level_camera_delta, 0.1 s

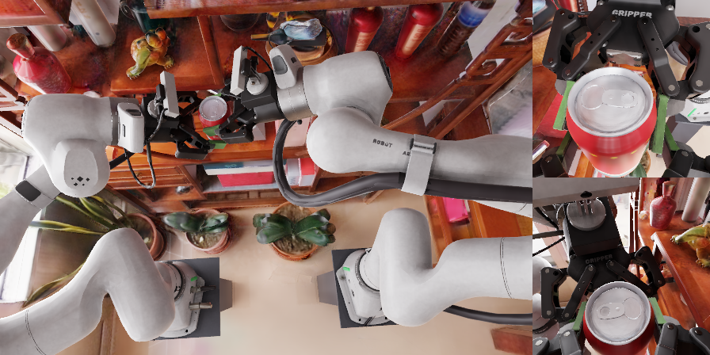R -122 599 338, -90 44 2, 2 0 100, 67. L -105 637 336, 87 46 20, 23 -1 -97, 86. Camera 1122, -1 95 32, 100 1 0

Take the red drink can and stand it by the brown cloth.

R509492499499500500460 L490496499500500501501
